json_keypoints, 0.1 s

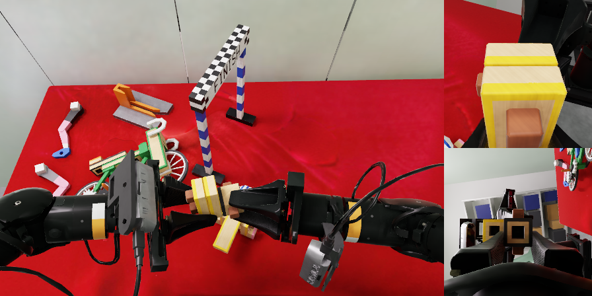R 171 -15 277, 18 98 -9, -14 -6 -99, 31. L 174 36 265, 13 -93 -36, -97 -19 15, 31. Camera 13 -3 693, 52 3 -85, -1 -100 -4
{"right": {"points": [149.5, -132.1, 287.2, 174.9, -13.0, 301.9, 167.7, -16.2, 251.5]}, "left": {"points": [158.9, 146.9, 308.3, 149.4, 31.0, 269.4, 199.0, 40.8, 261.5]}}

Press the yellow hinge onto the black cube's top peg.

{"right": {"points": [150.5, -132.7, 287.8, 174.2, -14.7, 287.3, 171.5, -15.9, 267.5]}, "left": {"points": [158.7, 146.3, 309.4, 164.6, 33.5, 267.6, 184.0, 37.4, 264.7]}}
